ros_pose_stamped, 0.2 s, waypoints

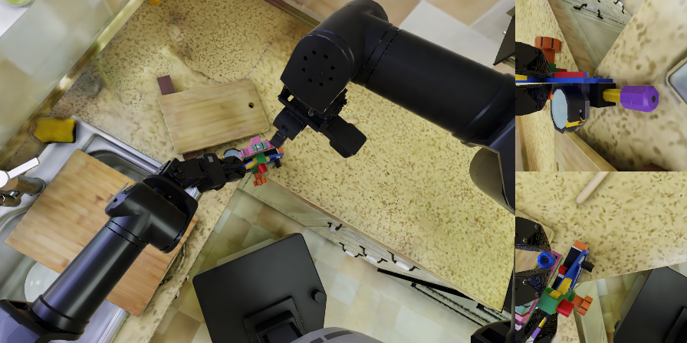R 506 -137 177, -2 0 -100, -48 88 0, 20. L 485 -32 83, 2 -70 -71, 100 2 0, 6. Camera 363 79 799, 13 -20 -97, -36 -92 14
right_pose: {position: {x: 0.5063, y: -0.1366, z: 0.1769}, orientation: {x: 0.247, y: -0.969, z: 0.000, w: 0.009}}
right_gripper: {position: 0.0199}
left_pose: {position: {x: 0.4851, y: -0.0321, z: 0.0832}, orientation: {x: 0.647, y: 0.661, z: -0.266, w: 0.272}}
left_gripper: {position: 0.0060}

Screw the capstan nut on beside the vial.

right_pose: {position: {x: 0.5070, y: -0.1356, z: 0.1768}, orientation: {x: 0.197, y: -0.980, z: -0.001, w: 0.009}}
right_gripper: {position: 0.0153}
left_pose: {position: {x: 0.4838, y: -0.0304, z: 0.0803}, orientation: {x: 0.647, y: 0.662, z: -0.265, w: 0.269}}
left_gripper: {position: 0.0000}
